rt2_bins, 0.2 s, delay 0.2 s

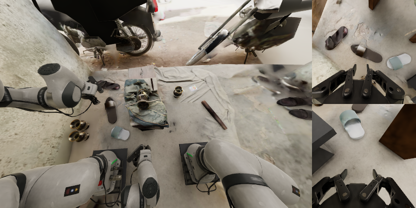R 47 94 66, 35 21 -91, 64 -77 6, 89. L 420 403 255, 12 7 -99, -78 -62 -14, 40. Camera 97 5 864, 40 -7 -91, -7 -100 5

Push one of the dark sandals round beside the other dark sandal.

0 128 128 128 127 129 127 1 130 131 108 125 133 110 140
